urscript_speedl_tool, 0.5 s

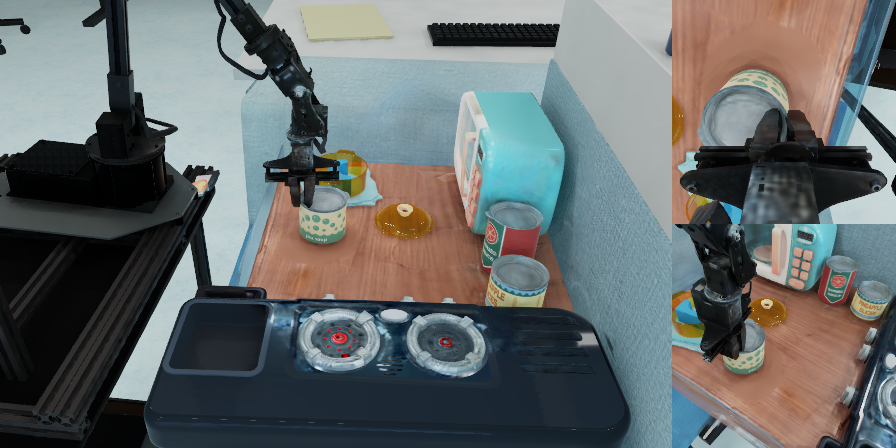R -46 457 713, -1 100 0, -100 -1 -7, 8. Camera 520, 0 58 82, 100 0 0

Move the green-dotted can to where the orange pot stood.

speedl(in_tool([0.000, 0.000, 0.005, 0.00, 0.00, 0.00]), a=5)
rq_move(144)
